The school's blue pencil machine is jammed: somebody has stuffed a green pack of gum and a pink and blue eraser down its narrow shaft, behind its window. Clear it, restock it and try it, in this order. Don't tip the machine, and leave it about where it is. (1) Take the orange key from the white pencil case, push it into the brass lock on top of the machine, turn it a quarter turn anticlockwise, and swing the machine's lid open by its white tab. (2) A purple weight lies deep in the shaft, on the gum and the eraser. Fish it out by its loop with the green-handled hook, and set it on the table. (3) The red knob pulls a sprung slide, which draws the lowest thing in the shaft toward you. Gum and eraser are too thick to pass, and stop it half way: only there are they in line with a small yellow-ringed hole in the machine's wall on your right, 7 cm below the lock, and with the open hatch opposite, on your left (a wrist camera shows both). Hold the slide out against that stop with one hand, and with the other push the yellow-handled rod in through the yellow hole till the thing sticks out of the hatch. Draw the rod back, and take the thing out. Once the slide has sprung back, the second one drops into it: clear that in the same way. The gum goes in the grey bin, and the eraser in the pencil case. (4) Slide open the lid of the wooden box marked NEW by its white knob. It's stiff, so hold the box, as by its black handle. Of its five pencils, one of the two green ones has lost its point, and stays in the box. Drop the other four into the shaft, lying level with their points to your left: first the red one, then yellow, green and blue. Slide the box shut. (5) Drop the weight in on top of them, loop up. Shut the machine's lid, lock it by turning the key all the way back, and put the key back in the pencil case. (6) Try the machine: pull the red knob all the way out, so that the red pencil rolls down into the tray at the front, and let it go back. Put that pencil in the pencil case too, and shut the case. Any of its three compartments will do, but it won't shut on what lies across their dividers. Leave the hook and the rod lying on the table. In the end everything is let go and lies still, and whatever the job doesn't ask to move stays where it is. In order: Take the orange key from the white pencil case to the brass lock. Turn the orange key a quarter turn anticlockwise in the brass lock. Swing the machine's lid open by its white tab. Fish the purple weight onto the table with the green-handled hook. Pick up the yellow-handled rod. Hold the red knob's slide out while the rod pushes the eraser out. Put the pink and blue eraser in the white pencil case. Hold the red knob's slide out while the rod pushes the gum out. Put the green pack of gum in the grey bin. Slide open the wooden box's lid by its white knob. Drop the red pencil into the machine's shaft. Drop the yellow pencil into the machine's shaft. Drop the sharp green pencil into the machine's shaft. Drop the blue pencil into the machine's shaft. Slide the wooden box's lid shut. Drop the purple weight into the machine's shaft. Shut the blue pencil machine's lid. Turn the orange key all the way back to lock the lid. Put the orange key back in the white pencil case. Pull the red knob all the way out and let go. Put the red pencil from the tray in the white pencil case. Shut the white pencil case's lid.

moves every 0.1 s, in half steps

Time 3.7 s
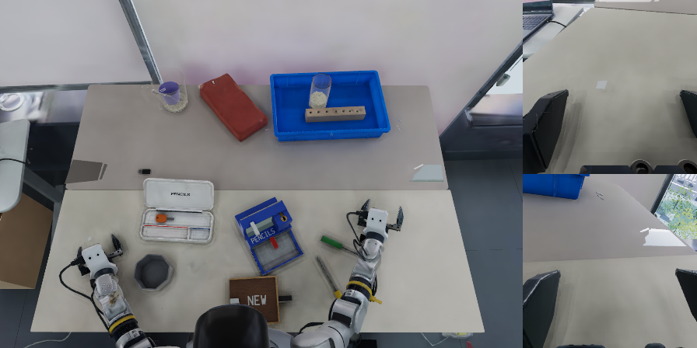C565 R589752349540517590589471466082e550729270 L383759324454531583589513544083e431735249

R498462500500500500460 L502460500500500500489
R498426498500500500460 L504420500498502500489
R469400492496486502460 L545420517481512493493
R445398482492474505475 L582444534463522485500
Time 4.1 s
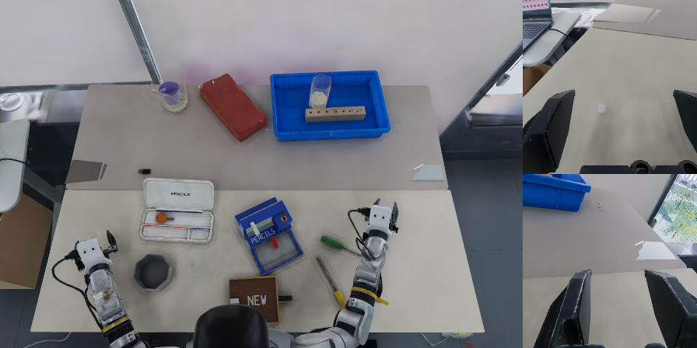C565 R587742347536520591590468471032e553729264 L386748326458536583591514540072e428733249

R406420467483456511487 L621488545448532478500
R385434461481448513500 L637518544438536475500
R375442454479444512500 L639534541432538475500
R375444452479442512500 L638538537430538477500
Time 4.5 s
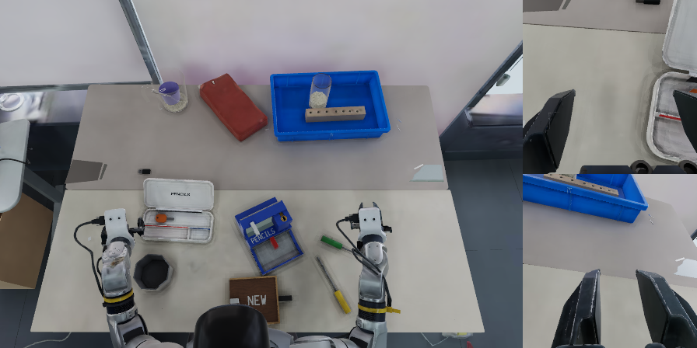C565 R568731341506533594596471504024e560725255 L410746337482565574598511514072e425725264

R378446449477442512500 L634546530428538476500
R380448447477442512500 L634546530428538476500
R382450445475444512500 L581540510447522486500
R382452445475444512500 L531534492470508496500
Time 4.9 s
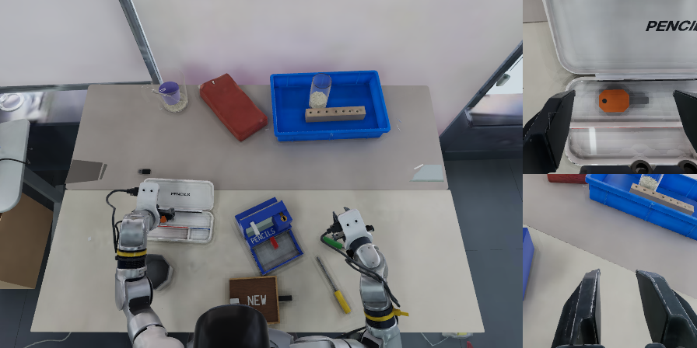C565 R546721332471545584589480542024e565718256 L429750342502587550600501493072e429713281

R382452445473444514500 L503522486488500499500
R384454443473444514500 L504502498
R386458443471444512500 L504498502
R384464441469444512500 L506496502
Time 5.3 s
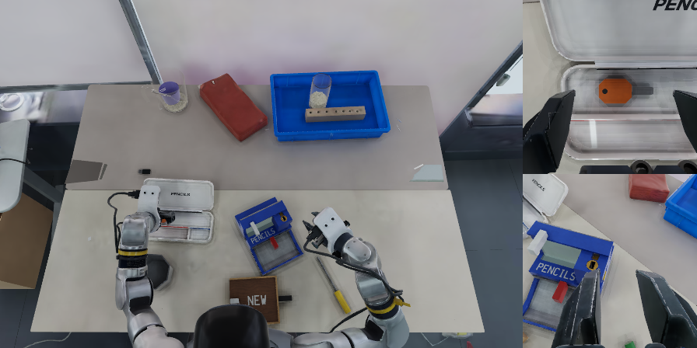C565 R525711324442552563569490572024e566710264 L429752341502588547600501493072e429713281

R429482459475464508500 L504496502e492490499
R474500478483486507500e501480508 L504496502e492490499
R501508492490500503500 L506498502
hold
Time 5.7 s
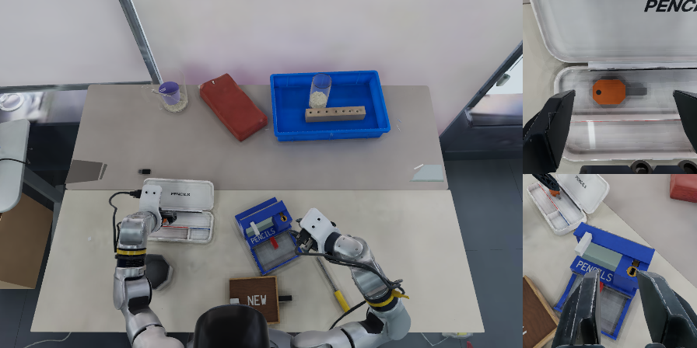C565 R518710319434556550560498580024e566705268 L430752341504589546600500492072e429712281

R502494502 L496498502
R504494504 L496498502
R504494504 L496498500
R502496502
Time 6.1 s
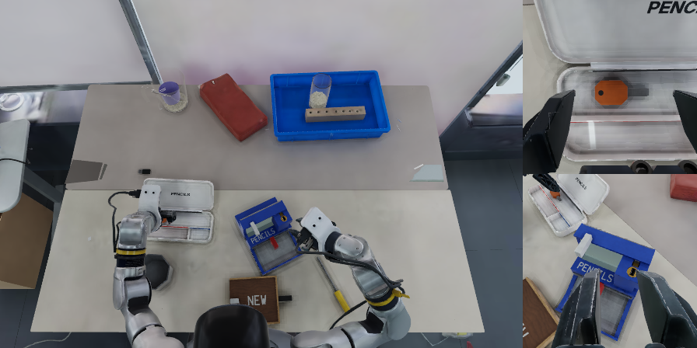C565 R518710320434556551560499580024e566705268 L430752341503588547600500493072e429712281

R502496500
hold
hold
hold
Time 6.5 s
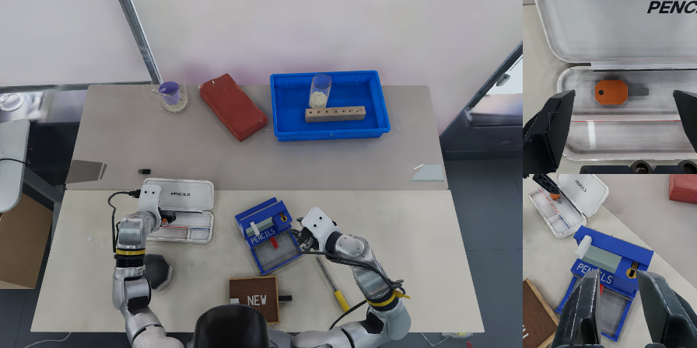C565 R518710320434555551561499580024e566705268 L429752341503588547600500493072e429711281

hold
L500506498494500500500
L500512498488500501500
L498516496484498501500
L498520496484498503500
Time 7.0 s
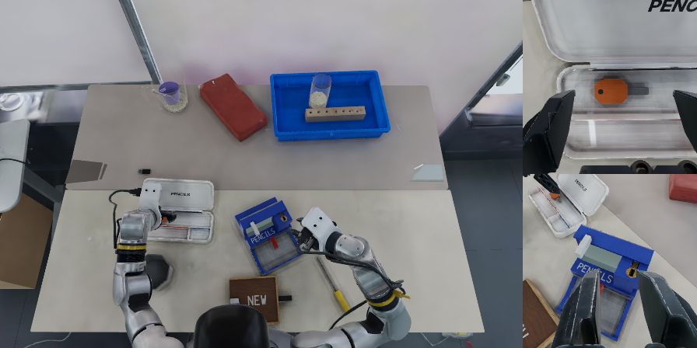C565 R518710320434555551561499580024e566705268 L430752341503591542600500493072e430709283

L498524494482498503500
L500520496484498503500
L496522494486498503500
L498522494488498503500
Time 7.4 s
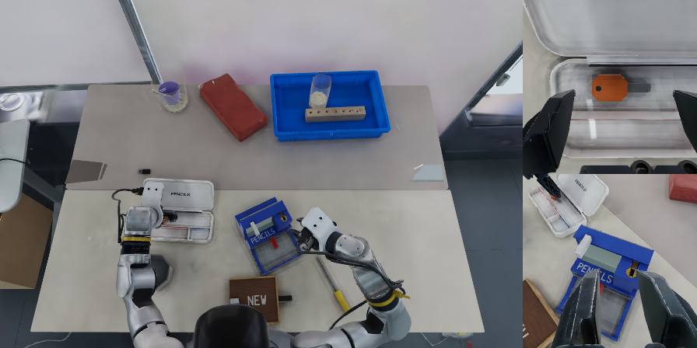C565 R518710320434555551561499580024e566705268 L430755340502594534600500494072e432706286

L498520496490500501500
L498518498494500502500
L496520498
L500516500
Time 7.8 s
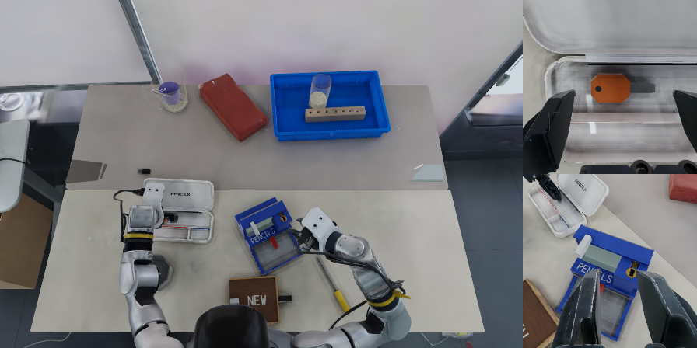C565 R518710320434555551561499580024e566705268 L430758340502595531600499495072e434705287

L500518498
L498520498
L500518498
L500518500
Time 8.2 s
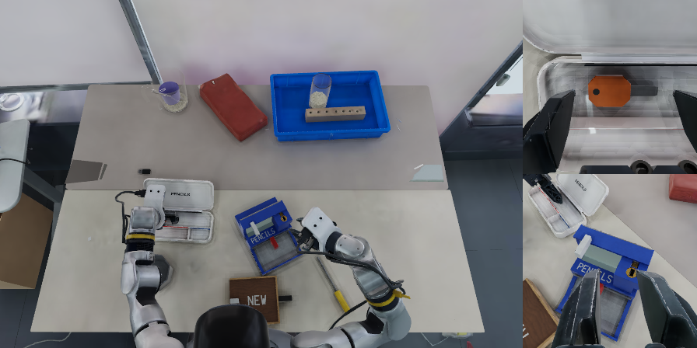C565 R518710320434555551561499580024e566705268 L430760340503595531600499495072e435706287

L498520498
L498518498
L498512498
L500508498
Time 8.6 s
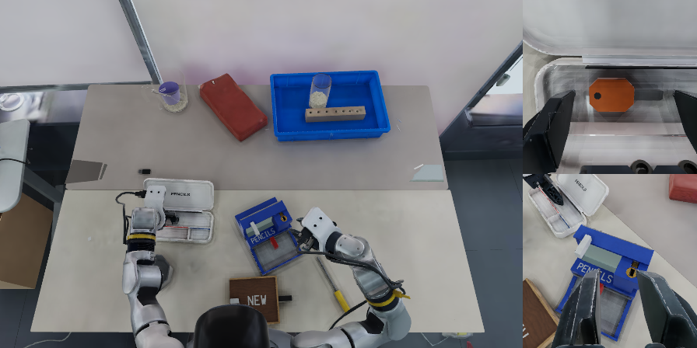C565 R518710320434555551561499580024e566705268 L430762341502595532600499495072e435707288

L500508496
L500508496
L500508496
L500500500500500500500
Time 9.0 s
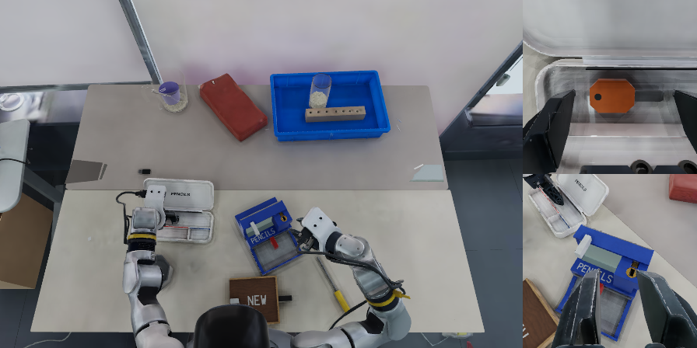C565 R518710320434555551561499580024e566705268 L429762341501595532600500495072e435707288

hold
hold
hold
L502500498498500500473
L504498494498500502473
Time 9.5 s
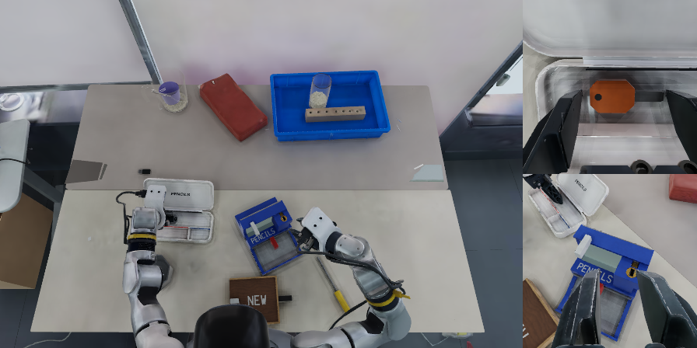C565 R518710320434555551561499580024e566705268 L429762341501595532600500495057e435707288

L502498494496500502484
L506498498498500500492
L502486500502500500492
L502470504508500499492
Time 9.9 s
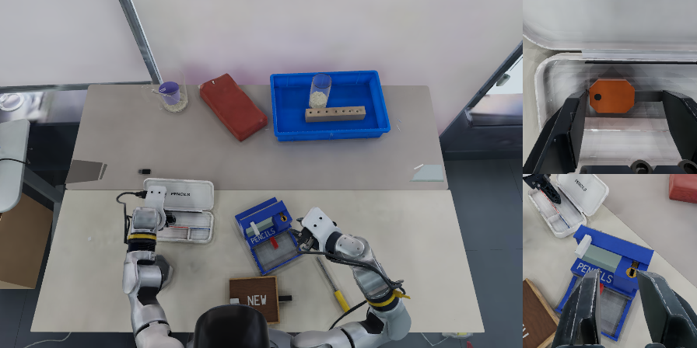C565 R518710320434555551561499580024e566705268 L430761340501595531600501495053e434708287

L504456506520502498490
L504450506530500496490
L512438507548504498490
L519420513562508499490
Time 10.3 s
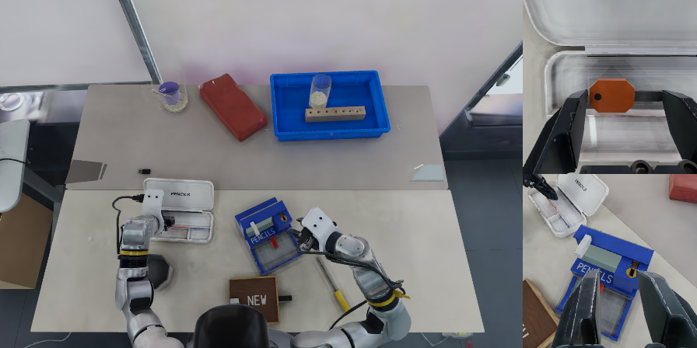C565 R518710320434555551561499580024e566705268 L430756339502589546600501494053e429715279

L545406509569526509490
L566404501567540521490
L587410493562550531490e470516448
L591414489560552533490e467500453
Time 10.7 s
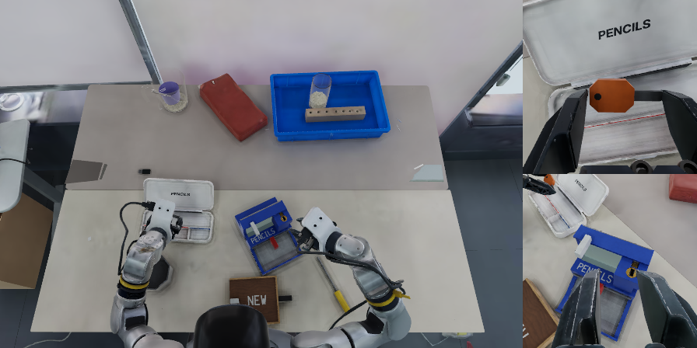C565 R518710320434555551561499580024e566705268 L440743338505567574595521475053e425722269

L598426481556552532490
L606436478556554530490
L598438479558552532490
L596440477558550532490
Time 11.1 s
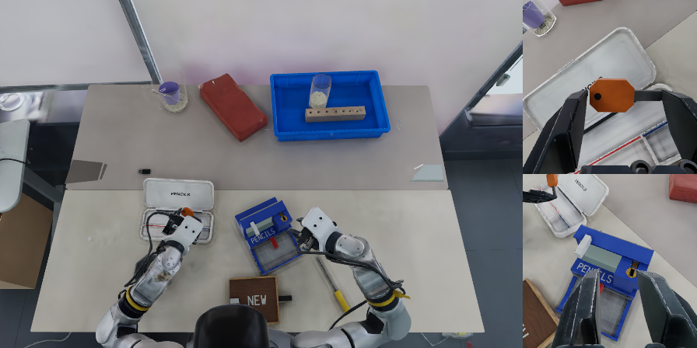C565 R518710320434555551561499580024e566705268 L456733334520544587577548458053e420721263

L602446476556552532490
L600450474556550532490
L598452471556550532490
L601454470556550532490
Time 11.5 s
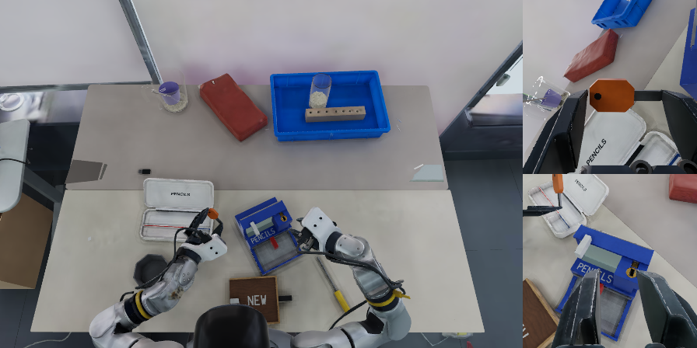C565 R518710320434555551561499580024e566705268 L474725330541522588551575458053e418717264

L601462468556550532490
L601468466556550532490
L599480467554550534490
L601484466554550534490
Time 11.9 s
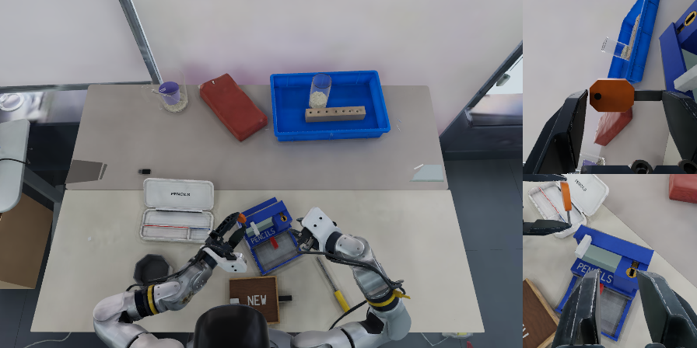C565 R518710320434555551561499580024e566705268 L492719325565505576523594474053e421714271

L603488468554548534490
L600490472552546534490
L589496497534530523490
L577500522519516511490
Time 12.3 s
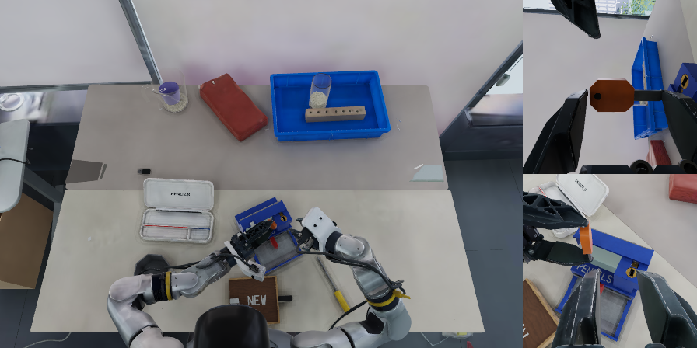C565 R518710320434555551561499580024e566705268 L510717321582500557503600496053e427712280

L542502527508504505490
L512498521
L497494510
L497490508
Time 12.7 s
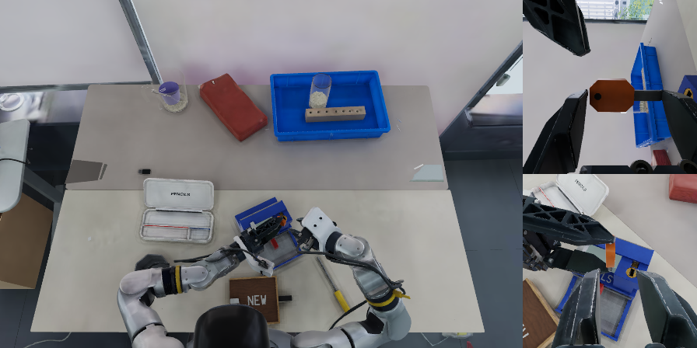C565 R518710320434555551561499580024e566705268 L513718324583501556500600498053e432712283

L498488506
L500488506
L500488506
L500492504
L500496502
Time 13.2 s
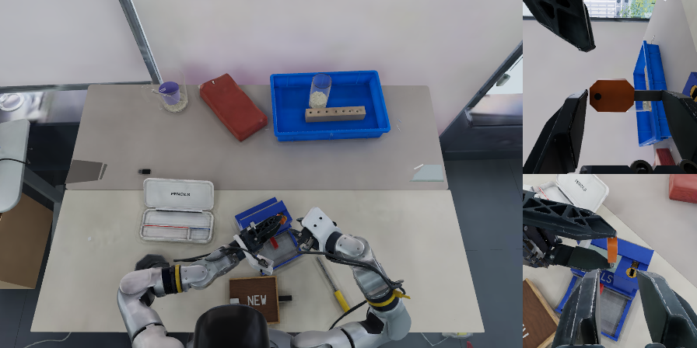C565 R518710320434555551561499580024e566705268 L513717324582500557501600499053e432712283

hold
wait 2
R485512509
R475520514502498500500
R469526516
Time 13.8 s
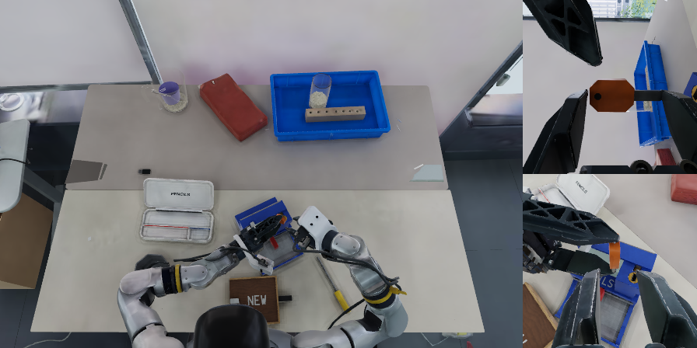C565 R516712321433554551560500580024e565707269 L513717324582500557501600499053e432712283

R481518511
R485514511e500496502
R487512511502498498500e500496502
R481512509
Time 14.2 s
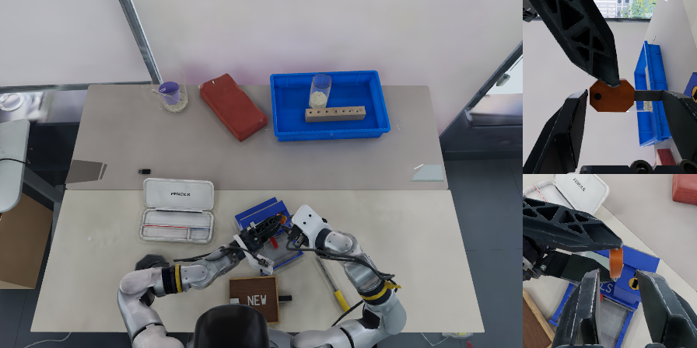C565 R513714323433555551560498580024e565707270 L513717324582500557501600499053e432712283

R481512509
R489506507
R493508510
R491506509
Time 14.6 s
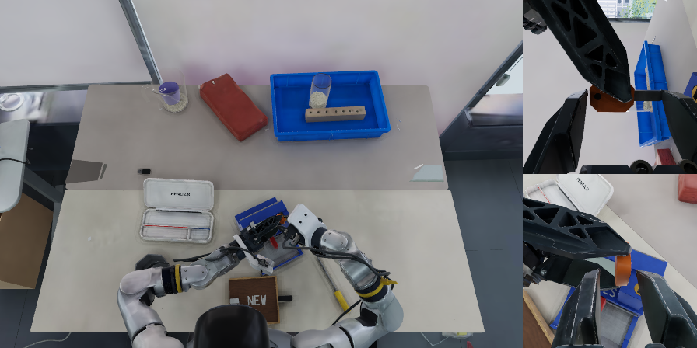C565 R511716324433555550559499581024e564708271 L513717324582500557501600499053e432712283

R487508511
R491504507
R496502506
R498498504
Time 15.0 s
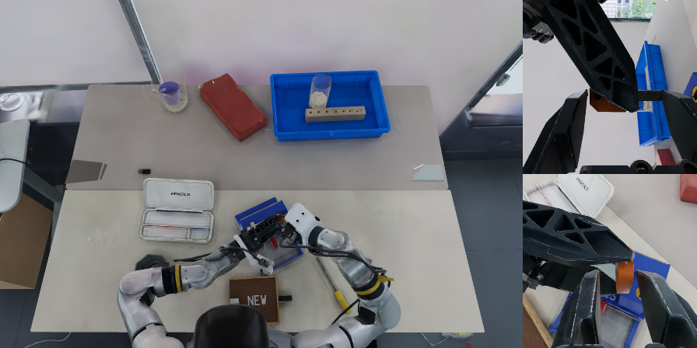C565 R510717324433555550559499581024e563709272 L513717324582500557501600499053e432712283

R498498504
R498498504
hold
hold
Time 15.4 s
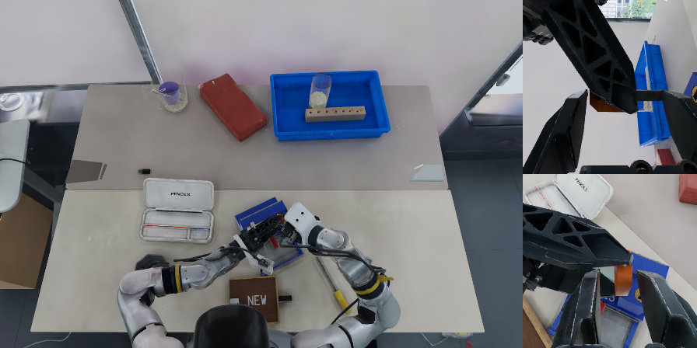C565 R510717325433555550559499581024e563709273 L513717324582500557501600499053e432712283

hold
hold
R500500500502500500476
R500500500500500500476
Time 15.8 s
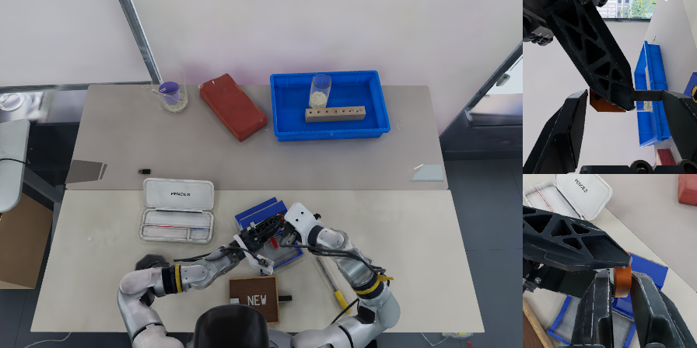C565 R510717325433554551559498580009e563709273 L513717324582500557501600499053e432712283

R500500500500500500489
R500500498500498500494
R500500498500498500494
R500500498500500500494
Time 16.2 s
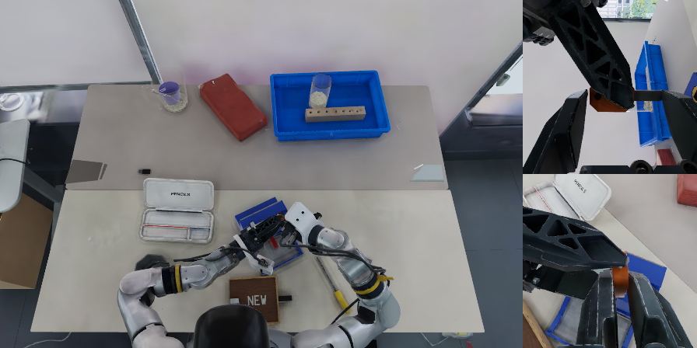C565 R510717325433554551559498581007e563709273 L513717324582500557501600499053e432712283

hold
hold
hold
hold
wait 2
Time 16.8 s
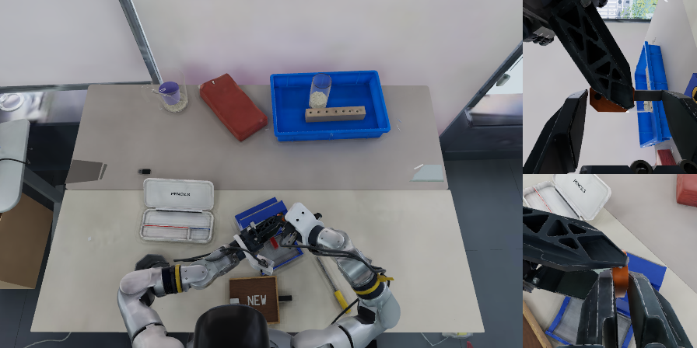C565 R510717325433554551560498580007e563709273 L513717324583500556501600499053e432712283

L500500500500500500515
L500500500500500500515
L500500500500498500510
hold
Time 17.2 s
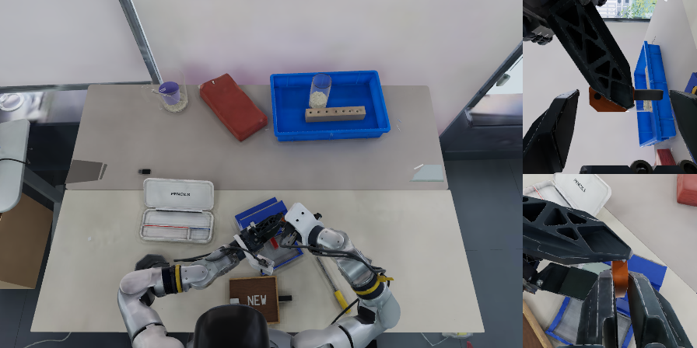C565 R510717325433555551559498580007e563709273 L513717324582500557501600499066e432712283

hold
hold
hold
L479500482
L456500469
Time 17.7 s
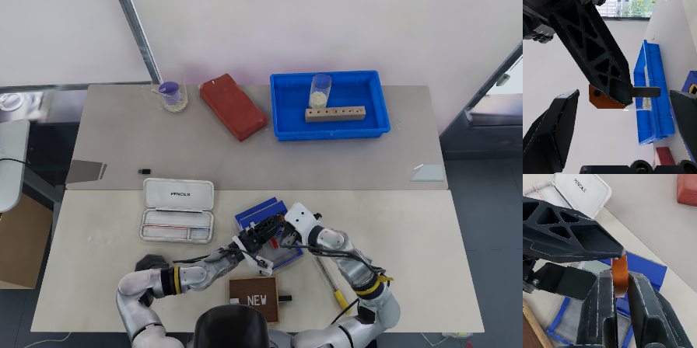C565 R510717325433555551559498580007e563709273 L511717323582500557500600499066e430712281

L437502455
L438500449500502502500
R505506512500518502494 L432518449493502510500
R510514523498538502494 L427534452489500519500
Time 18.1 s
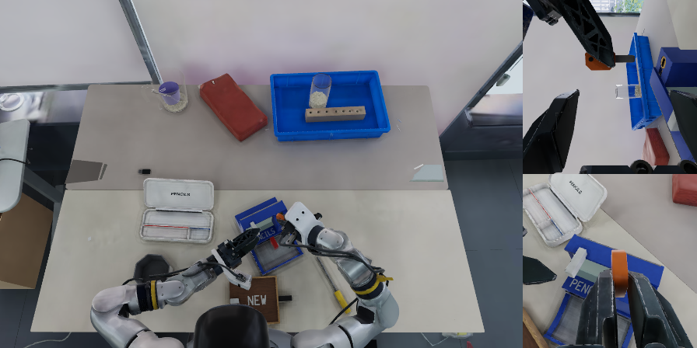C565 R511717327436554555565499576007e562710273 L498720316581506559495600496066e419709273

R514520527498550500494 L435560487484498525500
R520518528498554498494e479522514 L448576518482498525500
R518522523498548496494e496508500 L470562526487498515500
R514526521496542500494 L479536516491496509500
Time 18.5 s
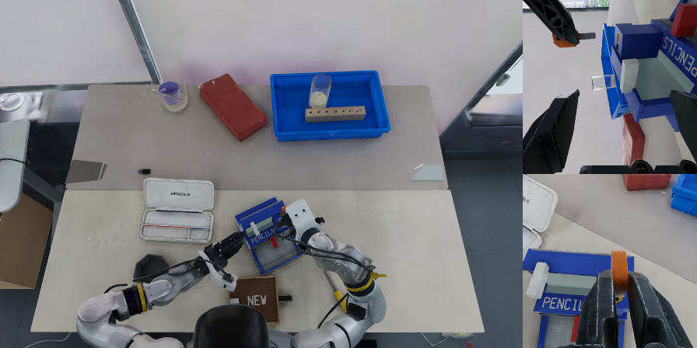C565 R514721332457554572585498552007e558716275 L490730317579519558483598490066e415705269

R501532510496524502494 L492512503
R498534504498510502494 L496506502
R498522500 L494506502
R498506502e504498494 L496506502
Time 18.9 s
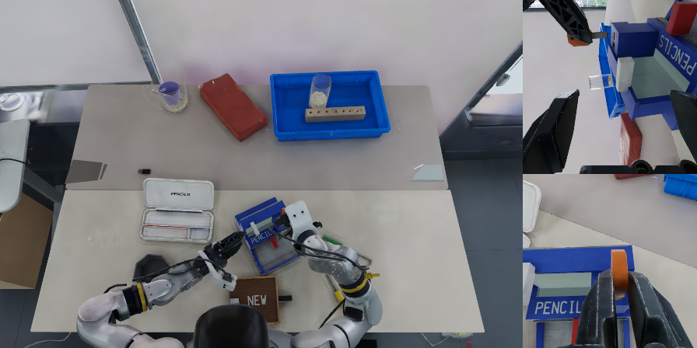C565 R514725332461555574589501546007e557719274 L490730317579520558483598489066e415705268

Re506492498 L496504502
L496502502
R496500498
R496502498
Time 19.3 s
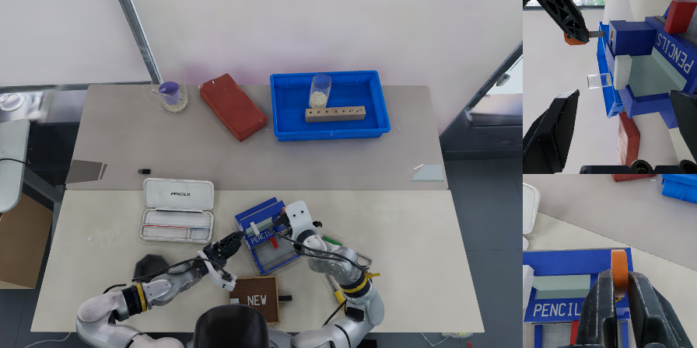C565 R514725333462555574589500546007e558718274 L489731317578521559483598488066e415705268

hold
hold
hold
hold
hold
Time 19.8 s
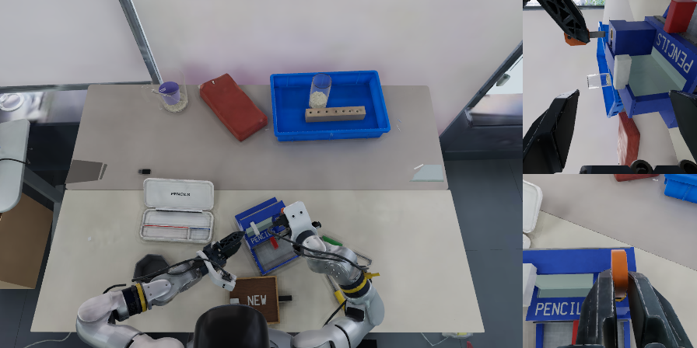C565 R514725332461555574589500546007e558718274 L489731317578521559483598488066e415705268

R502502502 L500500500500500500460
R502506502 L500500500500500500460
R502508502 L500500500500500500472
R500510502 L500500500500500500491
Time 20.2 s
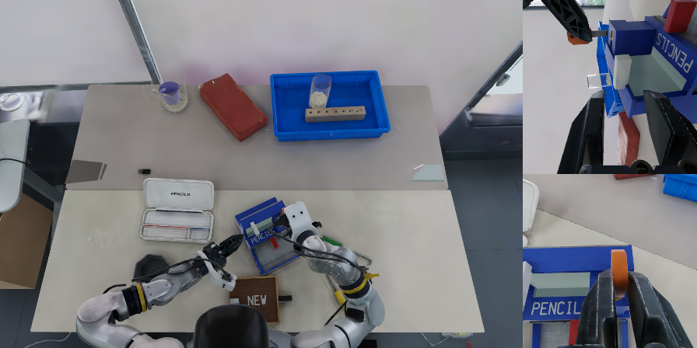C565 R514727333462555574589500546007e558718273 L489731317578521559483598488026e415705268

R498510502
R498510502
R498508500
R498508500
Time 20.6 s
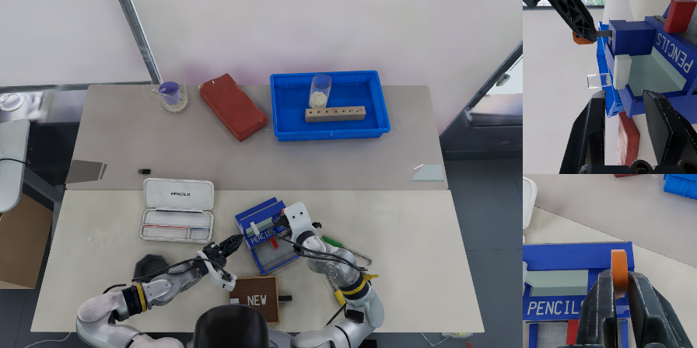C565 R515728333462555574589500546007e558719272 L489731317578521559483598488025e415705268

R498512500
R498516500
R498518500
R498518500
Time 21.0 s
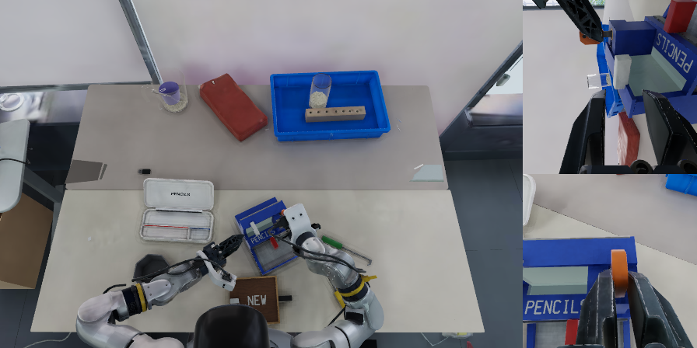C565 R514731333462555574589500546007e558720271 L489731317578521559483598488025e415705268

R498512500
R500512500
R500514500
R500512500
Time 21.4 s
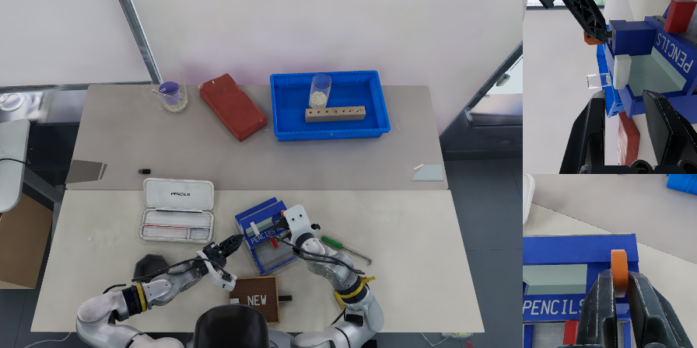C565 R514732333461554575589500546007e558721270 L489731317578521559483598488025e415705268

R500500500500500500494
hold
R500500498
hold
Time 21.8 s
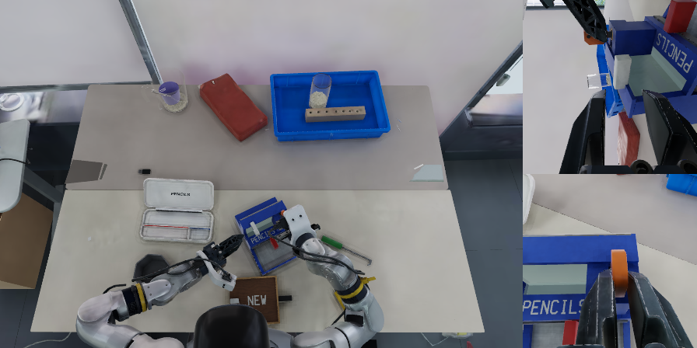C565 R514732333461554575589499546007e558720270 L489731317578521559483598488025e415705269

R500500498494486496506 L515504511
R498500496488474493500 L529508520
R500500498488476493500 L527510520
R500508496486476493500 L516510521
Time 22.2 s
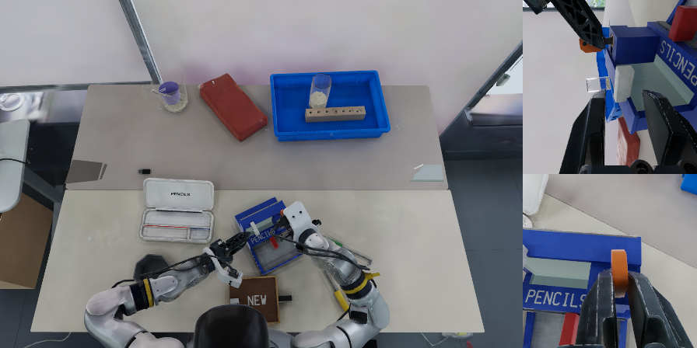C565 R514731333454558568582499557008e560716272 L493732319578521558483598487025e418707272

R500508496486476493500 L517508517
R502508496487476491500 L521506518
R502508496490484493500 L513504513
R502510494488482493500 L511502513
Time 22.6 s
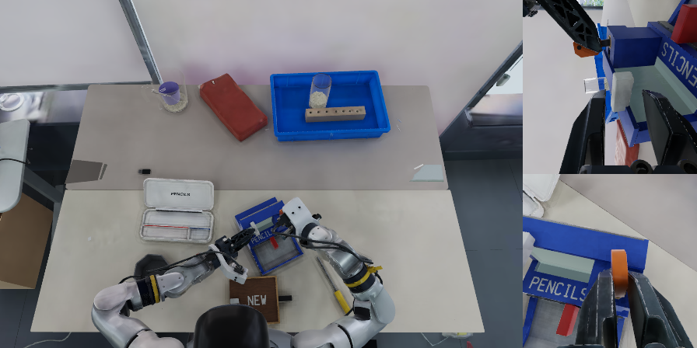C565 R513731333448562559574498567008e561711274 L496733322578522558483598486025e421709274

R504508494489478491500 L513500511
R504508494487474489500 L515500511
R506510494489482491500 L509500509
R506510494487478489500 L504500506
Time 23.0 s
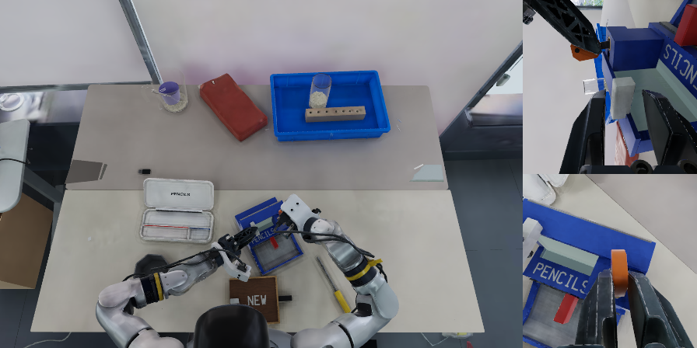C565 R513731333444567548564498577008e562706276 L498734323578522559483598486025e422710276

R506510494485470487500 L502498504
R508510495483462483500 L504496502
R506508496485460483500 L504496502
R508510497485460481500 L504496500
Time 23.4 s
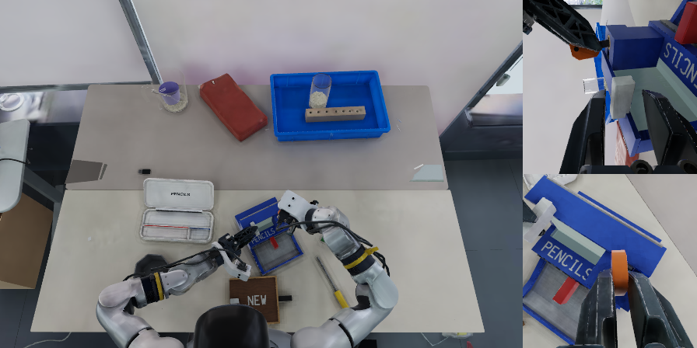C565 R513731332441575530544498590008e560700280 L498734323578522559483598487025e422710276

R508512497488462479500 L502496500
R508510497490462477500
R508508499492462477500
R508508499492460477500
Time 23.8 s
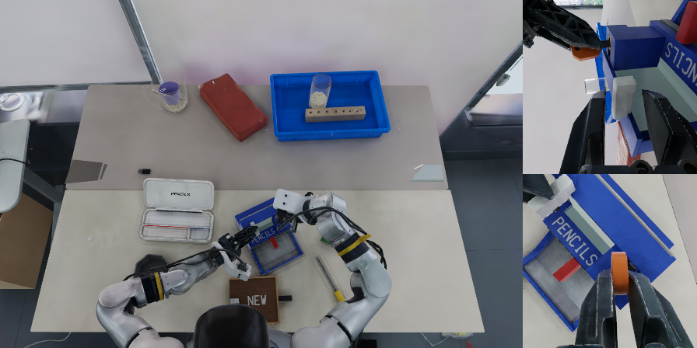C565 R513731331446583512520498598008e556696285 L498734323578522559482598487025e422710276

R508508499494460477500
R508508499496460478500
R510508501498462478500
R510508501498462478500
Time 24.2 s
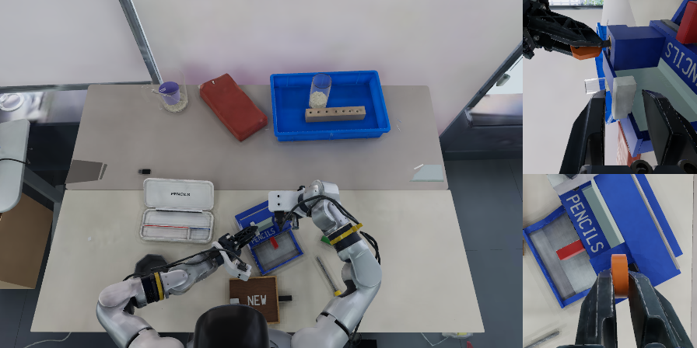C565 R513732331455589498494499600008e551694290 L498734323578522559482598487025e422710276

R510506503500462476500
R508506503502462476500e473478518
R508506503504460478500e473476516
R508508503506462480500
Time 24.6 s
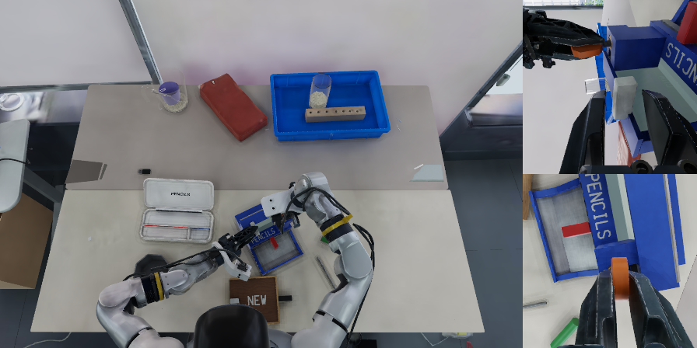C565 R514732331469595490468500595008e546691293 L498734323578521559483598488025e422710276

R508506503506462480500
R508506505508462479500
R508504505510460479500
R506504504511460481500
